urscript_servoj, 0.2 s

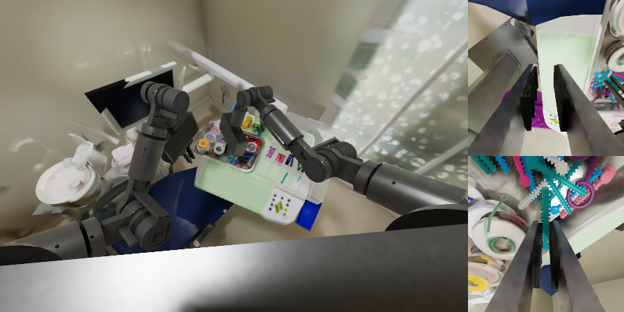R joints 148 -101 -89 -31 1 91 99, 557 -8 55, -7 23 -97, -95 -31 0, 6. L joints 44 117 -82 -75 11 128 -97, 479 132 159, -9 -15 -98, 86 -50 0, 13. Torso joints 361. Base. Head -5 58. Camera 64 -6 816, 53 -4 -85, -8 -100 -1
servoj([2.5870, -1.7695, -1.5611, -0.5491, 0.0106, 1.5917, 1.7277]) # right
rq_move(239) # right
servoj([0.7714, 2.0484, -1.4357, -1.3033, 0.1836, 2.2256, -1.6925]) # left
rq_move(219) # left
set_torso([0.361])
set_base([0.000, 0.000, 0.0000])
set_head([-0.0866, 1.0112])

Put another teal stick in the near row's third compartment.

servoj([2.5446, -1.7555, -1.5698, -0.6561, 0.0205, 1.6674, 1.6801]) # right
rq_move(243) # right
rq_move(222) # left
set_base([0.000, 0.000, 0.0002])
set_head([-0.0842, 1.0087])
